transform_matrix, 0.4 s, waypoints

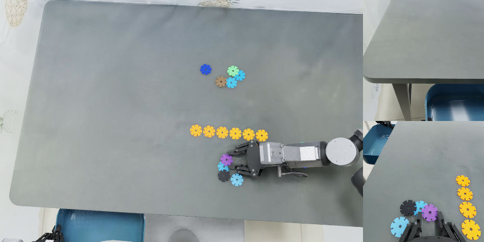R 265 -119 13, -2 83 -55, 100 5 3, 26. L 71 340 -61, 74 -6 -67, -1 -100 7, 3. Camera 147 6 854, 25 2 -97, 4 -100 -1
right matrix: -0.051 0.998 -0.024 0.265 0.550 0.048 0.834 -0.119 0.833 0.030 -0.552 0.013; gripper: 0.026
left matrix: 0.669 -0.012 0.743 0.071 0.047 -0.997 -0.059 0.340 0.742 0.075 -0.667 -0.061; gripper: 0.003

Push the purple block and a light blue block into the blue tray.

right matrix: -0.090 0.992 -0.088 0.266 0.539 0.123 0.833 -0.059 0.837 0.028 -0.546 0.014
left matrix: 0.669 -0.014 0.743 0.071 0.046 -0.997 -0.060 0.339 0.742 0.074 -0.666 -0.061; gripper: 0.000
